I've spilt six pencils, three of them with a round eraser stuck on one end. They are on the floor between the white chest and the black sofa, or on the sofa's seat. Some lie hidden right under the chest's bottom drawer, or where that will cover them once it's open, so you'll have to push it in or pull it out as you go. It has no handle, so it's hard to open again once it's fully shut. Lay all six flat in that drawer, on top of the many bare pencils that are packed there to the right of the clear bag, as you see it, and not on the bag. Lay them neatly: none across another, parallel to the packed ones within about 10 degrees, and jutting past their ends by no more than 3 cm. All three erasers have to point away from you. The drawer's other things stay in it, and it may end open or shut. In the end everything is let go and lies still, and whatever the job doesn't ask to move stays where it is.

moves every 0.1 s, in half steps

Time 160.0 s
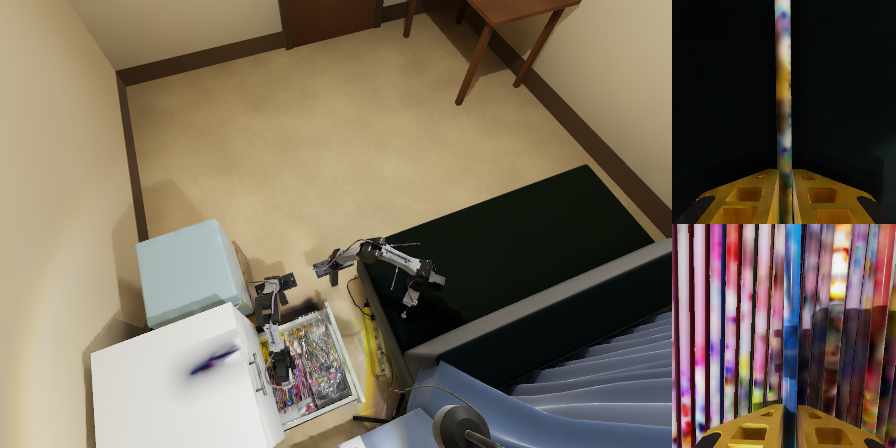C562 R448952281504596471405495469006 L598907363491596472412505547004

R500502500500500500514 L494472489501500503497
R500500500500500500510 L488444480
R500488496498500499506 L483428461502496501497
R500476489494500498500 L480432436502492501497
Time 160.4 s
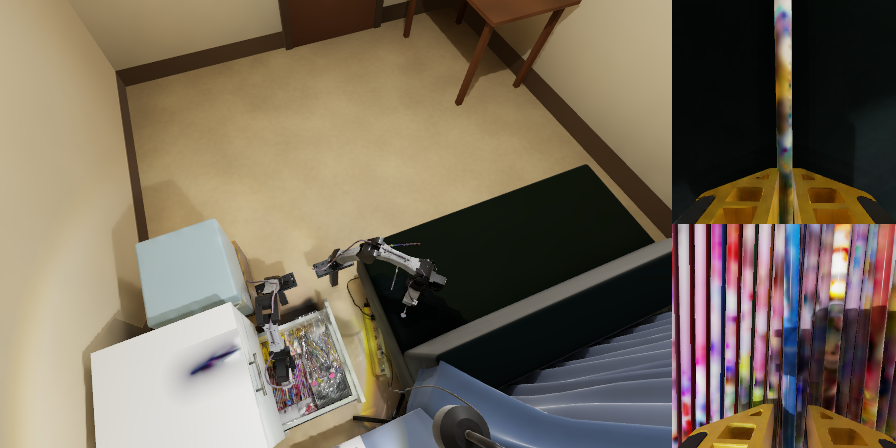C562 R448952281504596471405495469015 L596900361490596474412503547004

R503466482490500498500 L469440427504490506497
R503474486492500499500 L480460447503490503497
R501470486492500499500 L479482449504486506497
R502464484490500498500 L466492444507486509497
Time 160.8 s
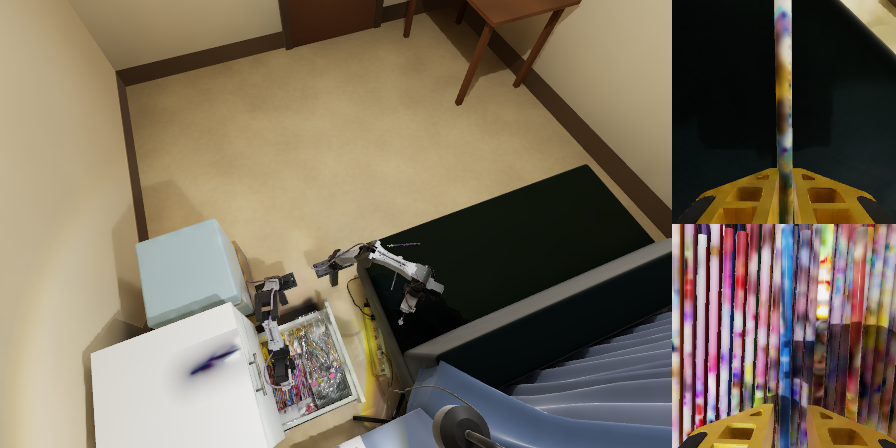C562 R448946278505594466405494469015 L590892352490596476411502545004

R504452478486500497500 L460486433507484509497
R502462484490500498500 L469490443505488509497
R502456484488500497500 L466496446505486509497
R502450484486500497500 L459500445505484509497
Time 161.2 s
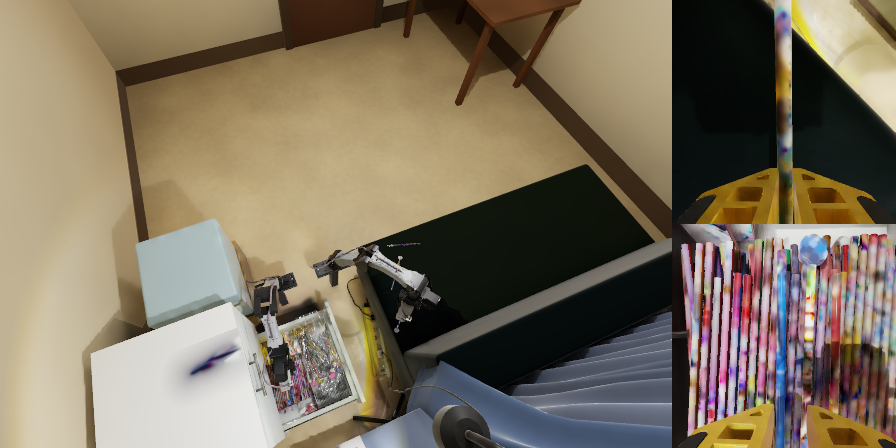C562 R449939275506591459405493470015 L584889343488597478409498541004

R504438480484500496500 L450500437507482509497
R503454486488500497500 L458500449505486509497
R515456489 L455500450505484509497
R525452491504500501500 L452504449506484507497
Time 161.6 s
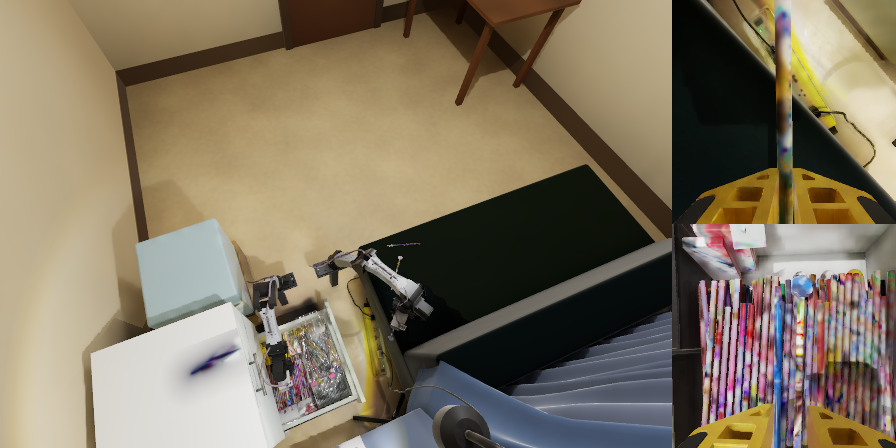C562 R449930273507589454405493470015 L576889335486597479408495538004

R534436484506502502500 L441504442506482507497
R534444479 L449504454506486507497
R536442475501502503500 L450506459506484507497
R534446479510502506500 L446510457506482507497
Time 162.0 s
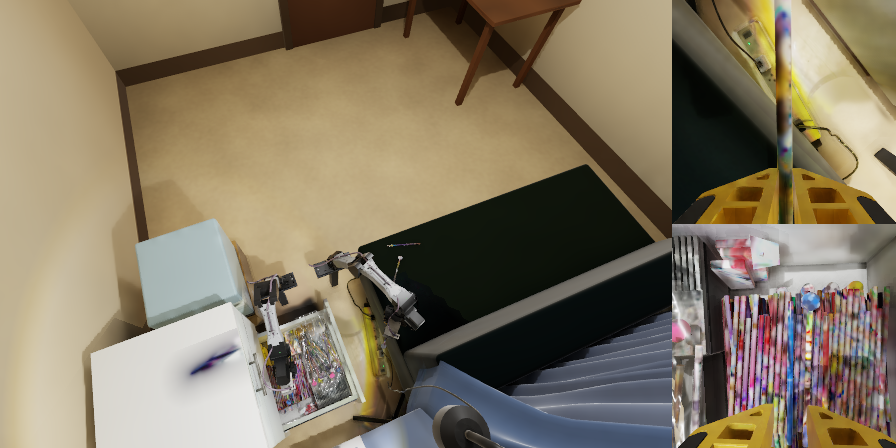C562 R454918271507591459405494470015 L567890327485597482406491533004

R544438470512502507500 L439512452506482507497
R537468472509502506500 L446506462504486506497
R529486486515502506500 L444504463502484505497
R522488500522502509500 L440506461502484505497
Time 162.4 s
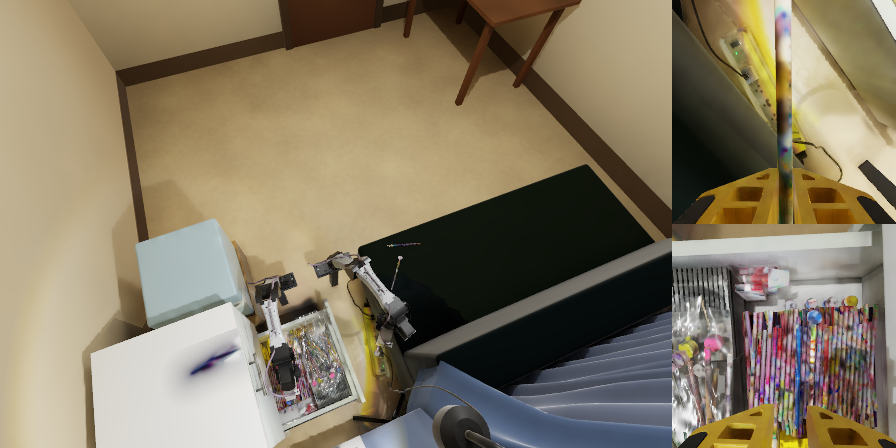C562 R459905268505593464405494470015 L558893320483597484405488528004

R526468493520502508500 L431504457503482503497
R525478486513500505500 L442494466501486503497
R518478498511500504506 L442492468499484502497
R510482519515500506506 L438494467499482502497
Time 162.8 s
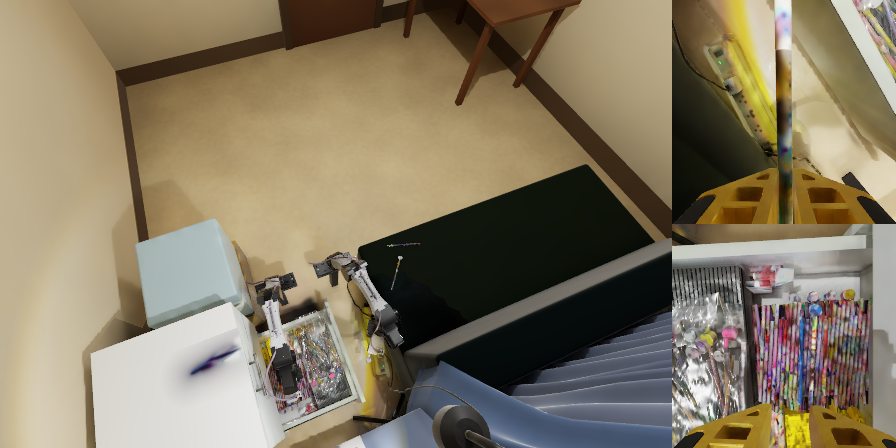C562 R461893268504595470405494470019 L548896314483597485404486523004

R509470525516498504500 L430496464499480502497
R513484511510498502500 L441492470499486502497
R509490521506496500500 L440494472499484502497
R503498542508496501500 L439498469499482502497
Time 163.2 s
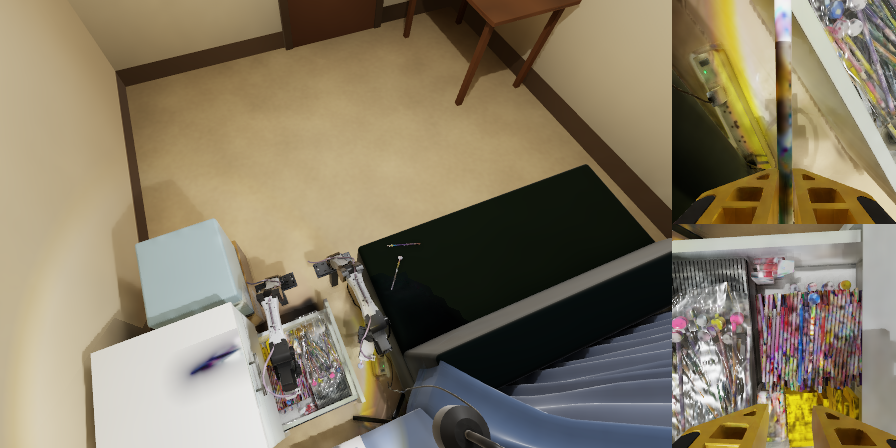C562 R461885271503596472405494470021 L538898309483597485403485518004

R496482563509494499500 L432502466499482502497
R498478555504494500500 L441496475499486502497
R494476558501494498505 L441498475499484502497
R490488569501494496505 L438502471499482502497
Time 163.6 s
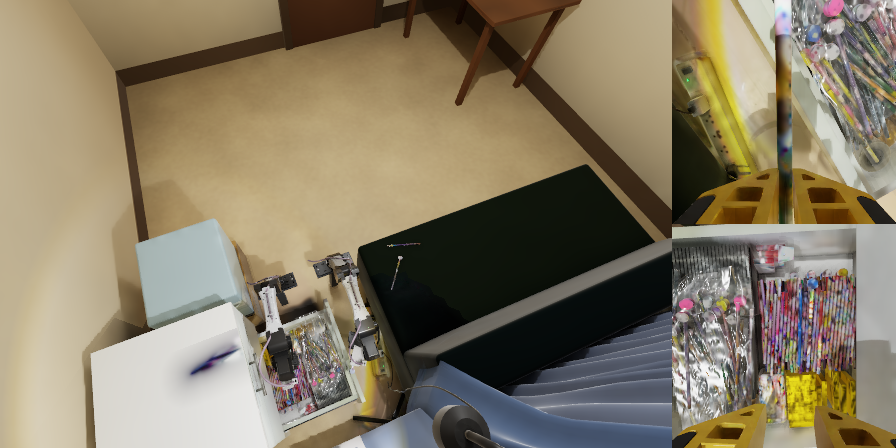C562 R458878280504596471405495469024 L528900304483597484402485513004

R487490577501492496500 L431506468499480502497
R493492555500492496500 L441504476501484503497
R488492553498492495500 L440508478501484503497
R482500562500492496500 L437514475501482503497
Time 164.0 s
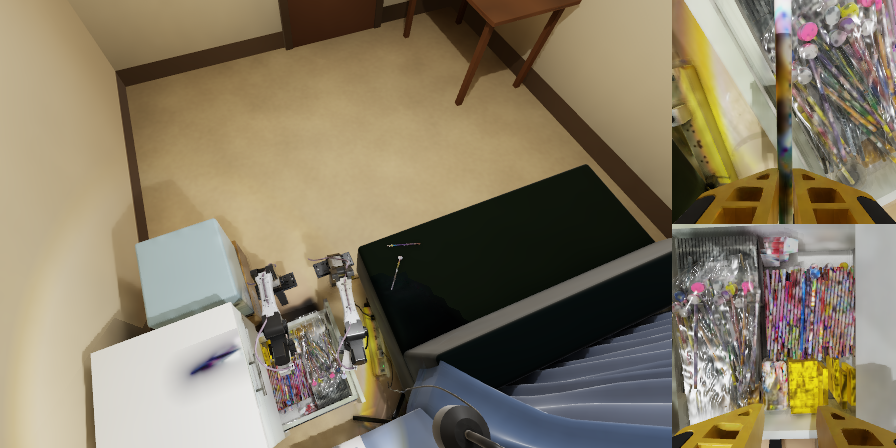C562 R456873289507594467405496468025 L518902300483597483402484509004

R477500575500492496500 L431520473501480503497
R481500553498494495500 L441516481503486503497
R477500551498494495505 L441522481504484501497
R475506557498494495505 L438530478504482501497
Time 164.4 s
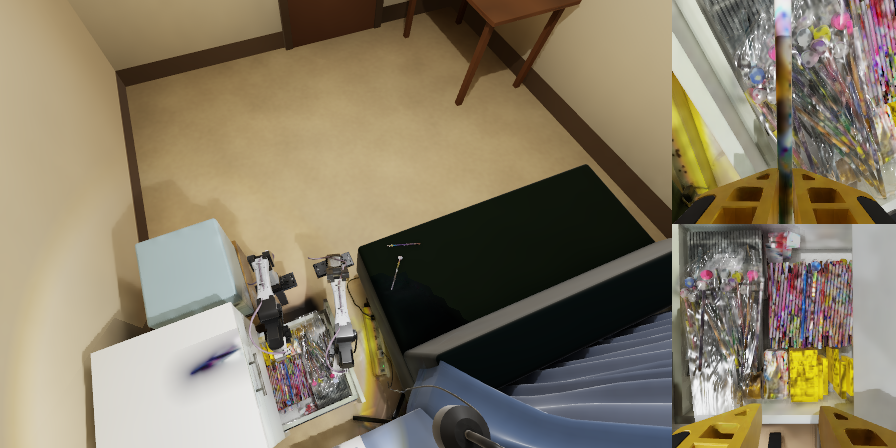C562 R452868301510592462406497466029 L507903295483596479401483503004

R471506568498492495500 L432540475504480501497
R480504550498492495500 L441540485507484503497
R481504548496492494500 L442546488508484501497
R476512555498492495500 L438550482508482501497
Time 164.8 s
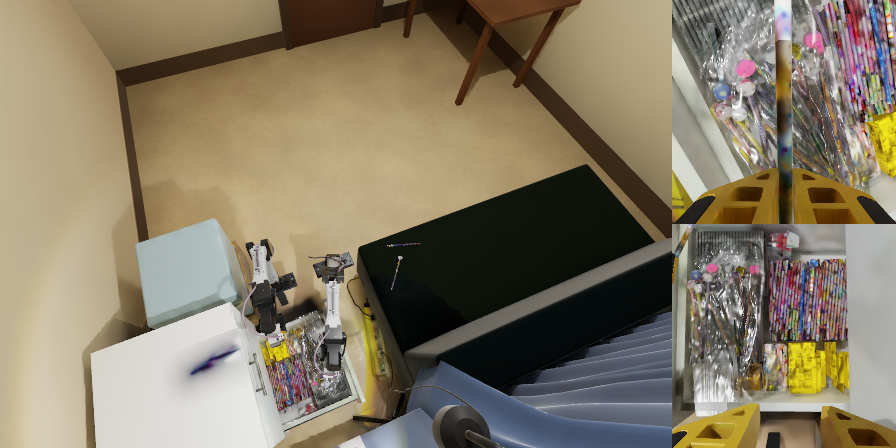C562 R446864311514589456406498466030 L496905291483596476402482498004

R472508566496494494500 L431554479506480500497
R481508548498492495500 L443548486508484501497
R483504549500492496500 L443546486506484500497
R479504552502492494500 L440548483504482500497
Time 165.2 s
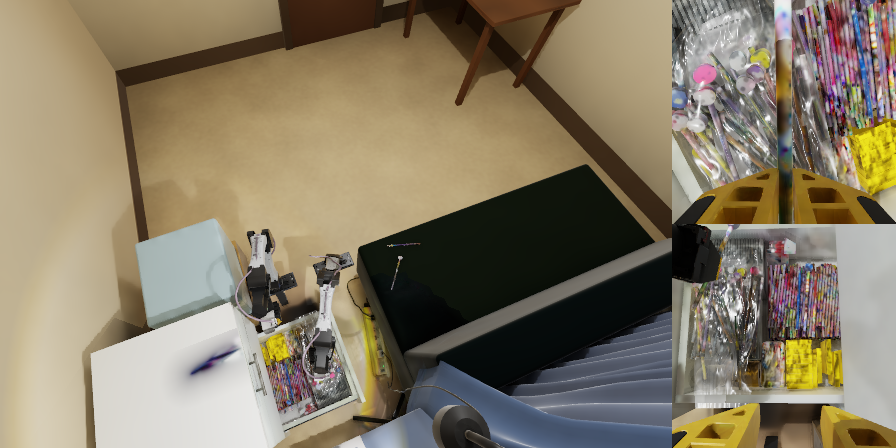C562 R441859321517584449406498466030 L486910289484596476402481493004

R476498561500492494500 L433552478502480501497
R486500542500490496500 L444546484504484500497
R495486528501488496500 L446550485504484500497
R498470516506490496500 L444556478503482499497
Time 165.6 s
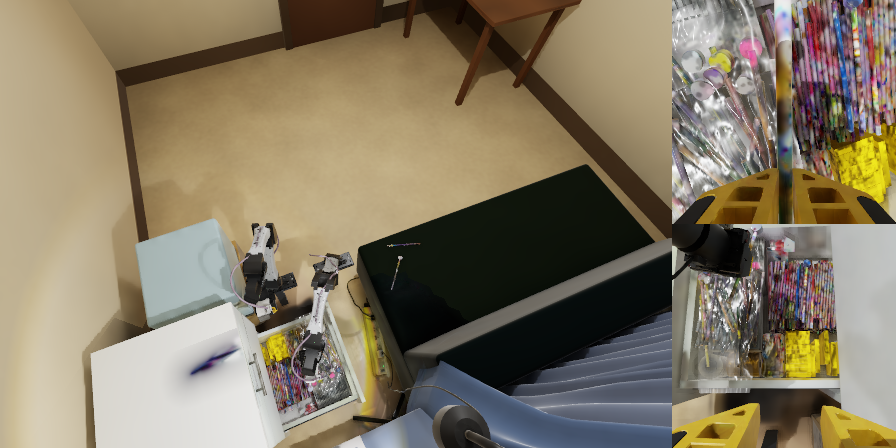C562 R437854331518582446406498466030 L476916287484595475403481487004

R495444513502492494500 L438560471498480499497
R499454502498492495500 L451544478501484498497
R506482491500490496500 L451546476498484499497
R507506488505492498500 L453550466496484500497
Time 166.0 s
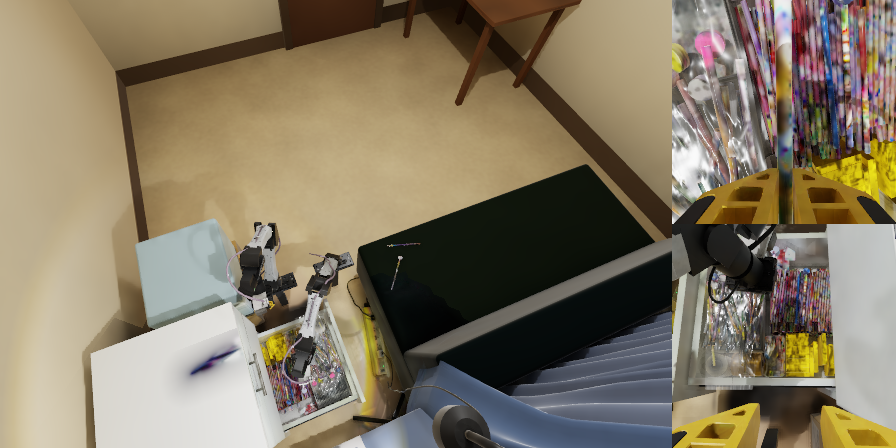C562 R436846333520580444406498465030 L468923285486596474403481483004

R505512487507494498500 L450562463494482500497
R505512487507494498500 L463554474499486497497
R505512487507494498500 L464560477499486497497
R505510487507496498500 L467562470496486499497
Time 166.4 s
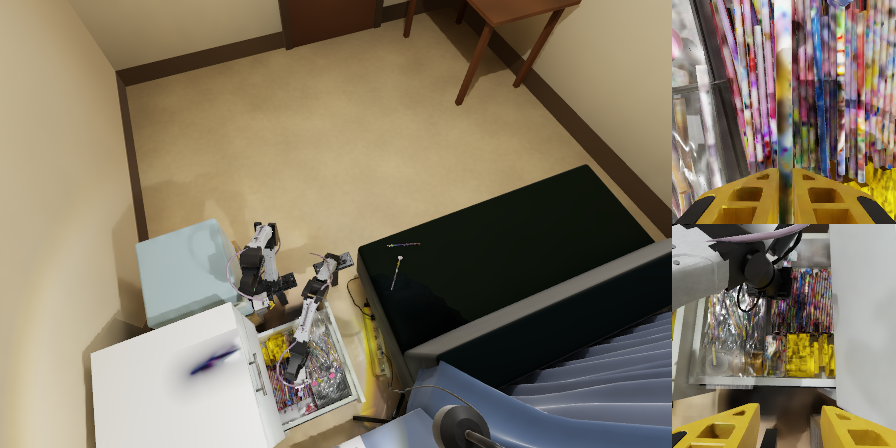C562 R436846333521580444407498463030 L461933281487595471405480477004

R504508491505496498500 L466570465494484500497
R502506494 L472562478498488499497
R501504498 L480556486499490497497
R500502500 L484546481496492499497
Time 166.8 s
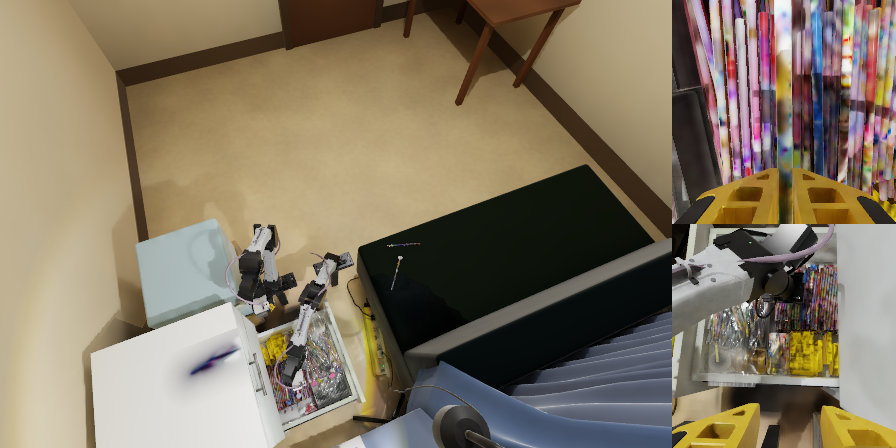C562 R437848331522582447408500462030 L457942279488595470406480473004

L487542480496492499497
L489542485498494499497
L488538487
L488532487
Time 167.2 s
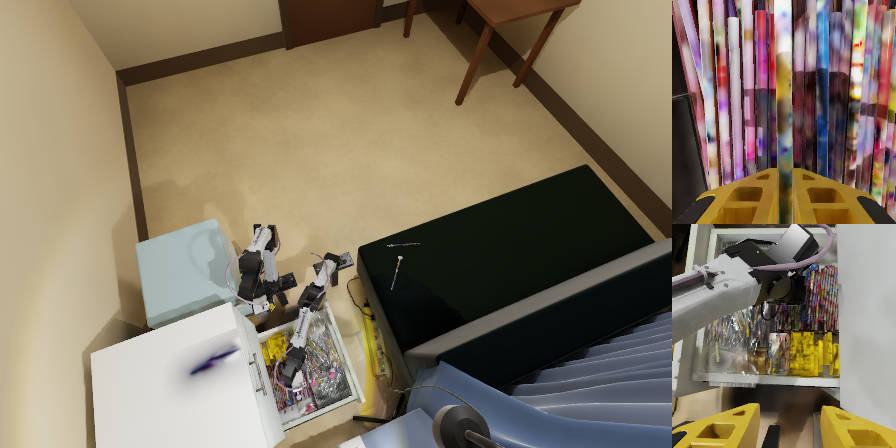C562 R437848331522582447408501462030 L457947278489595469406479471004

L487530489
L486528486
L486528486
L488528487
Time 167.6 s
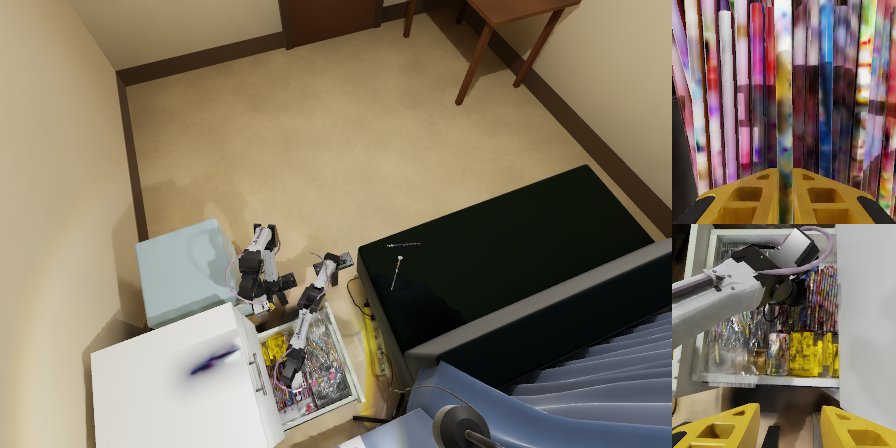C562 R437847331522582447408500462030 L456950278489595470406479471004

L489522489
L491516490
L489512489
L489512489
L491512490
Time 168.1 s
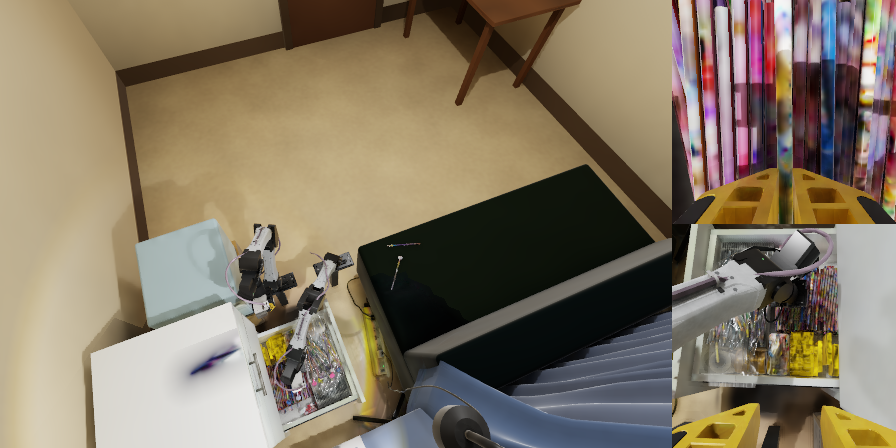C562 R437847331522582447408500462030 L456951278489595470407479471004

L491512490
L494512493
L497506497
hold
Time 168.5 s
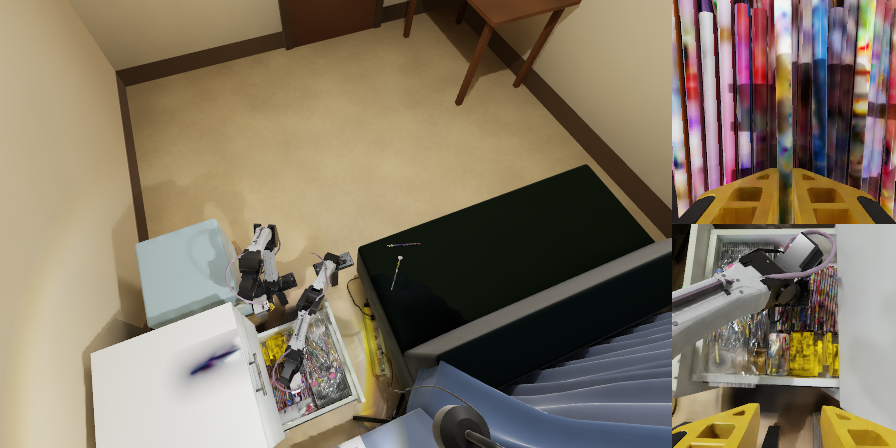C562 R437847331522582447408500462030 L454953276489594468407479471004

hold
hold
L502502501500498500514
L502500501500498500512
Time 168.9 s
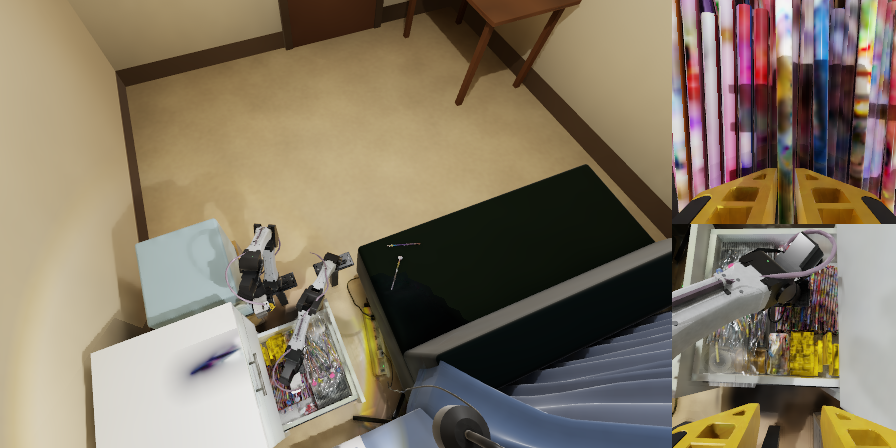C562 R437848331522582447408500462030 L455953276490594468407480470011

L502502501500500500508
L501502503
hold
hold
L498484495496500500500
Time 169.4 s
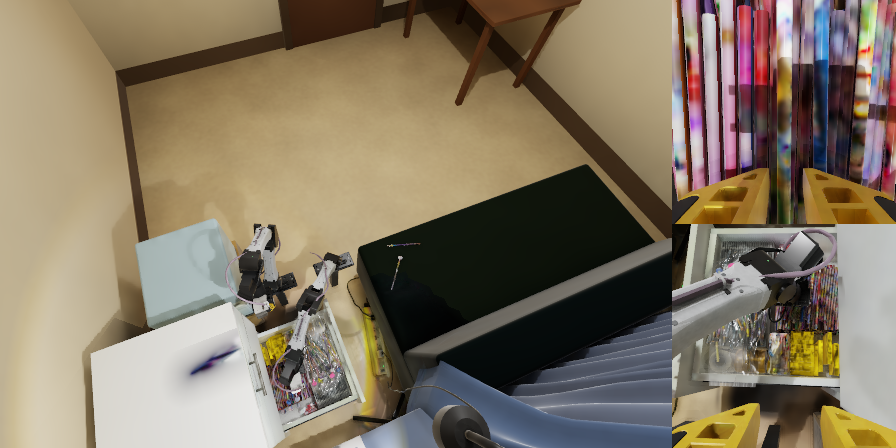C562 R437848331522582447408501462030 L455953276490594468407479470016

L497466490493500502500
L495440485490500503500
L491414479485500505500
L488378470478500506500
L485344462472500510500
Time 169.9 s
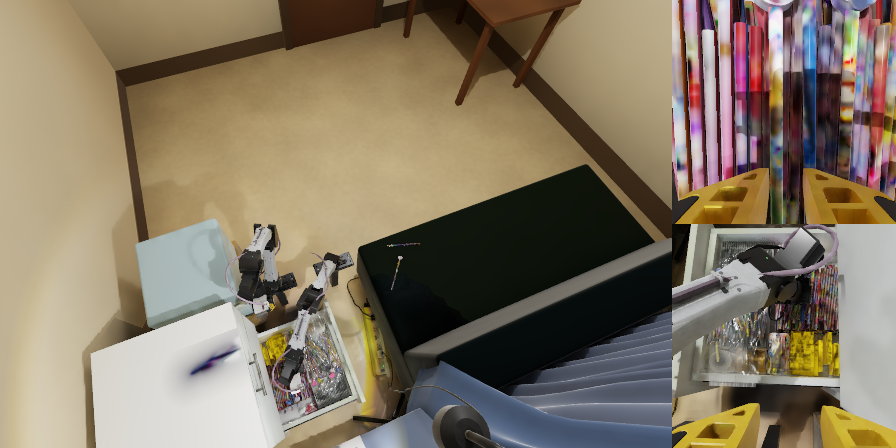C562 R437848331522582447408501462030 L454948274489593465407477471016

L487360467475500509500
L518362488485496505500
L548368504496494500500
L566380518503490499500
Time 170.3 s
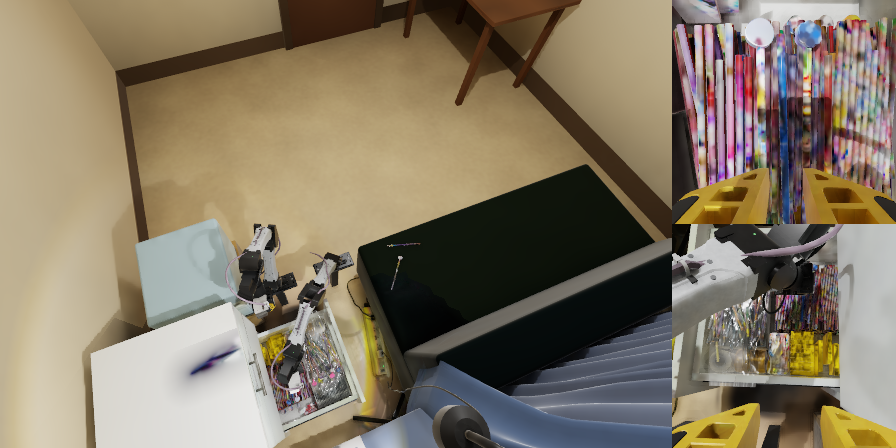C562 R437848331522582447408501462030 L456934275488592463408476470016

L582386511498486499500
L588394511498484499500
L565420515499488497500
L562434522503488497500
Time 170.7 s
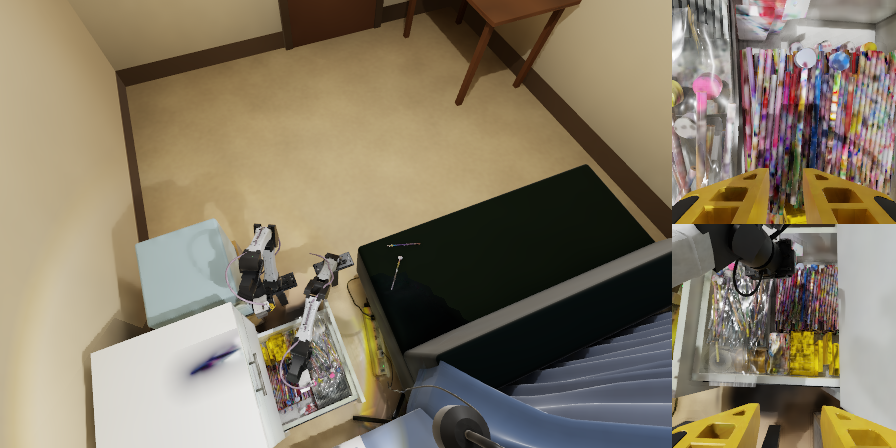C562 R437848331522582447408501462030 L467923276492593464410478463016

L568440534508488497500
L581436539508484497500
L568434523501486498500
L570430525501486498500
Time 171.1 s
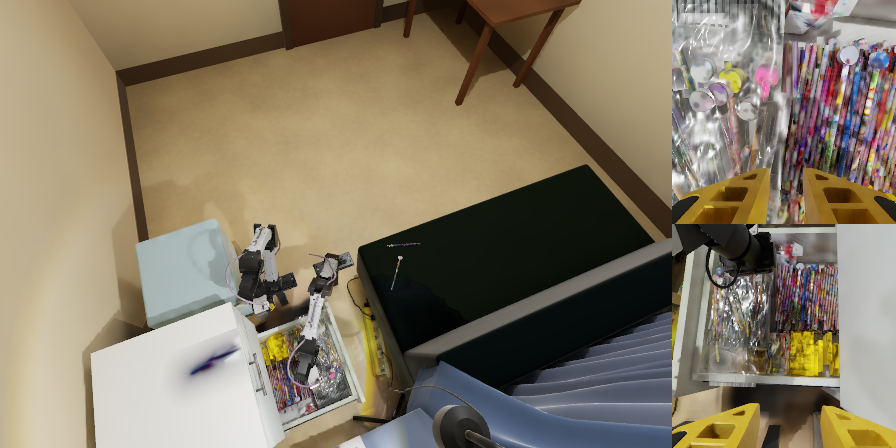C562 R437848331522582447408501462030 L477919281497595470412483456016

L570434534503484499500
L580434542505482498500
L565440532503484499500
L566440535503484499505
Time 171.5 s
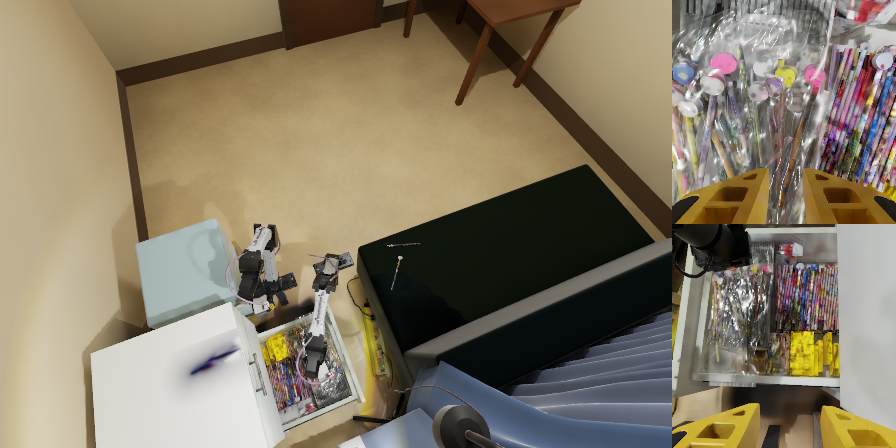C562 R437848331522582447408501462030 L487915286500597475415487449017

L567444544504484500505
L576442552504482500500
L564444538501484498500
L563444542501484498500
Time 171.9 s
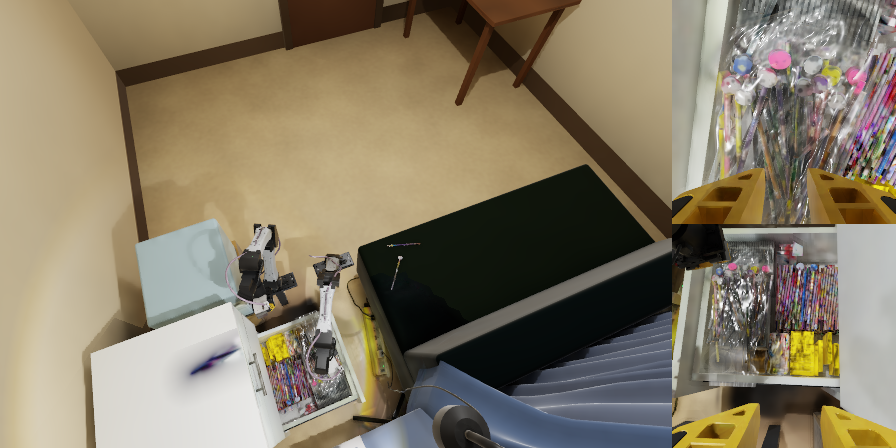C562 R437848331522582447408501462030 L497910291503598480419490442020

L562448550503484499500
L573448561504482500500
L561450546502484501500
L560450550500484500505
